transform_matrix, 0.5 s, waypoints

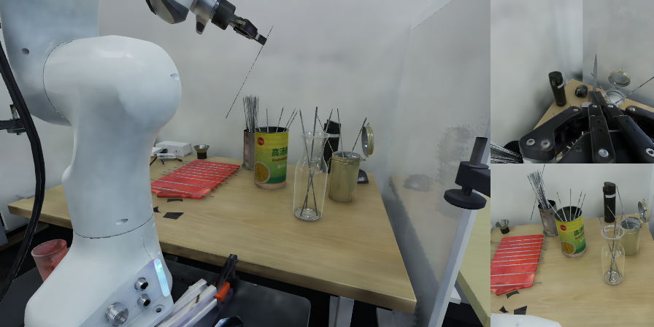R 609 26 511, 56 -69 -47, -80 -60 -6, 3. Camera -218 -335 386, 85 43 -31, 45 -89 0
matrix: 0.243 -0.795 0.555 0.609 -0.409 -0.603 -0.685 0.026 0.880 -0.061 -0.471 0.511; gripper: 0.003

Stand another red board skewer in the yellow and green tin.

matrix: 0.189 -0.725 0.662 0.679 -0.219 -0.688 -0.692 -0.029 0.957 -0.014 -0.289 0.538; gripper: 0.000
